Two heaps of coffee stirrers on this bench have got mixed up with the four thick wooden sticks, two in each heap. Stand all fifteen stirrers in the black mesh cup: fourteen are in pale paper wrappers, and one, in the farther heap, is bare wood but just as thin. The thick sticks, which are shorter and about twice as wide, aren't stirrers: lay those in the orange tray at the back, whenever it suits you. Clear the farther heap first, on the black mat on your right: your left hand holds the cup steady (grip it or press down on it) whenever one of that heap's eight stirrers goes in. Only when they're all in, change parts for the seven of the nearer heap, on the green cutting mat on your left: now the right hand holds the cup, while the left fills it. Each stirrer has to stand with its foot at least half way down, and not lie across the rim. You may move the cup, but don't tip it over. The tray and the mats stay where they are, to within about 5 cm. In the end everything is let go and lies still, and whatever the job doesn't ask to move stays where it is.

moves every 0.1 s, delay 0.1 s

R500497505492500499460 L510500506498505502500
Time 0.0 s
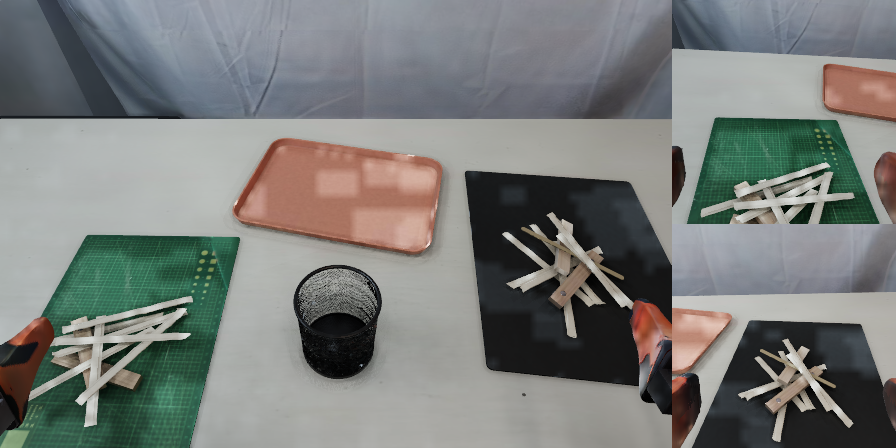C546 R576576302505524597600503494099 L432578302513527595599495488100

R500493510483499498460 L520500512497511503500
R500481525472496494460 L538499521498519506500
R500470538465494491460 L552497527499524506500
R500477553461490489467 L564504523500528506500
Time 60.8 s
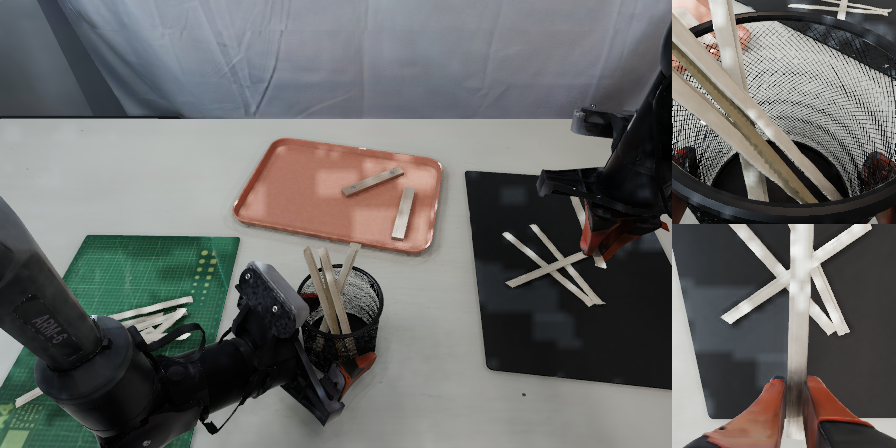C546 R574595334497600498598503480005 L505612321572541555561500420086

hold
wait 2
R485492499502510506495
R470484497503519512495
R452475494502531520495
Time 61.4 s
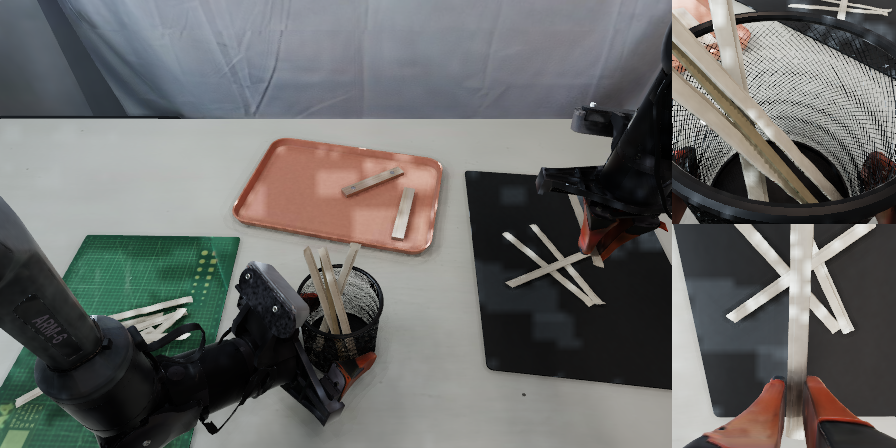C546 R571593334491600500596508473005 L505612321572541555561500420086

R440471491500537525495
R433469488496539529495
R430468488492539530495
R430468488487537531495
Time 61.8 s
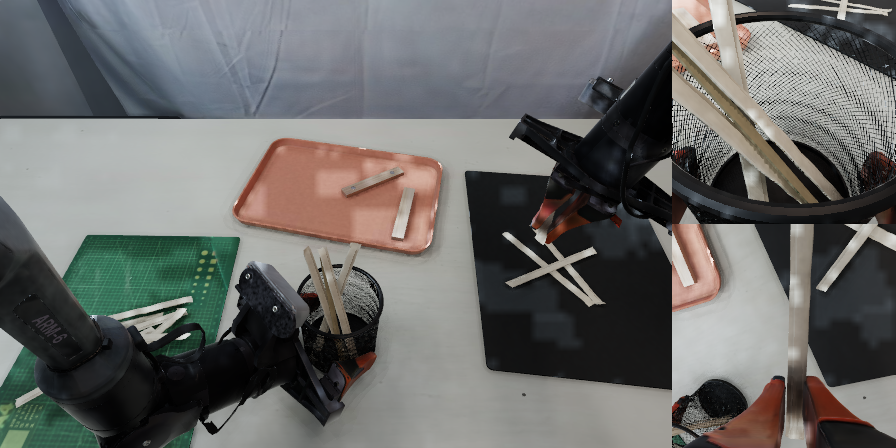C546 R551583332465593509570533437005 L505612321572541555561500420086

R430467488483535532495
R431467488477533532495
R431467488474531532495
R431466487469527531495
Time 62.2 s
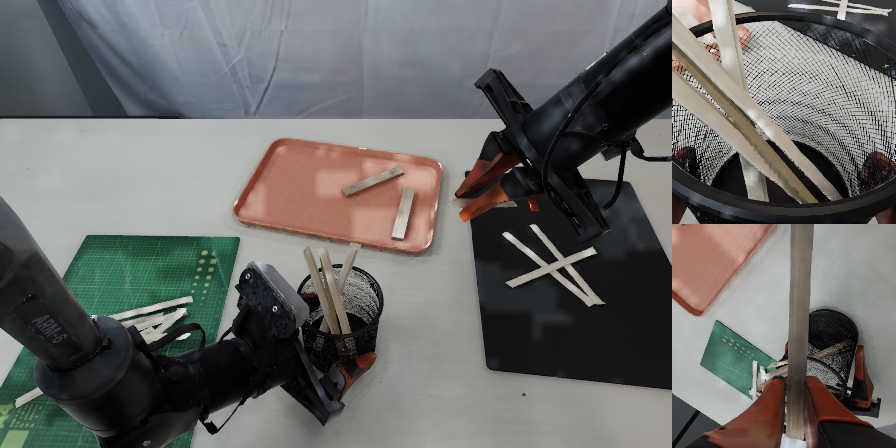C546 R529572330439578510529534411005 L505612321572541555561500420086

R432465488467525530495
R432467489463522529495
R432472490459519528495
R446501493465514522495
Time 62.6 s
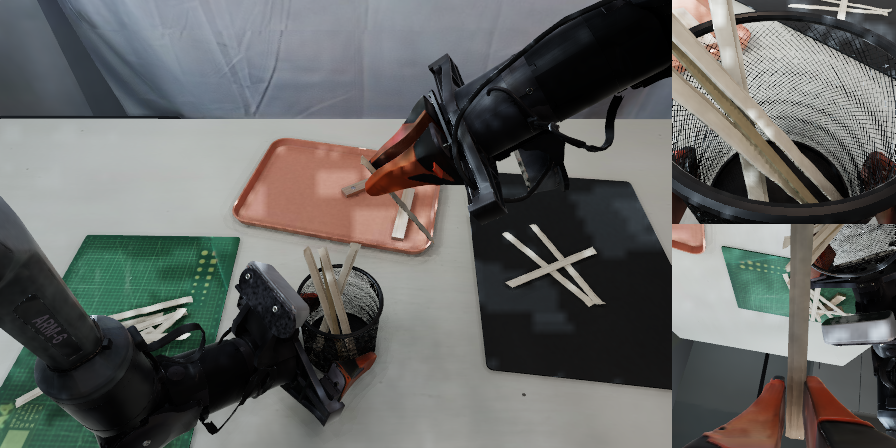C546 R507561326418557503498502400005 L505612321572541555561500420086

R460529496472510516495
R478551499484506508495
R491561500492503503495
R498557499497501501495
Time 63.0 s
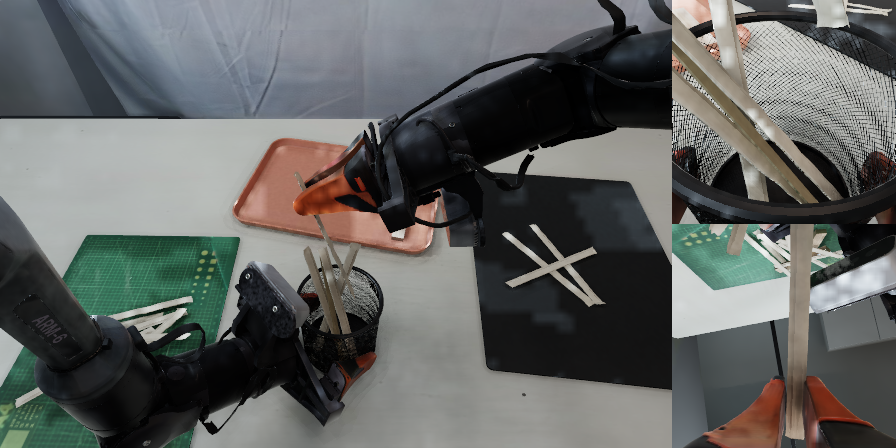C546 R497572325411545498491478403005 L505612321572541555561500420086

R500551498
R501544497
R502540497500501499495
R502527497499501499517
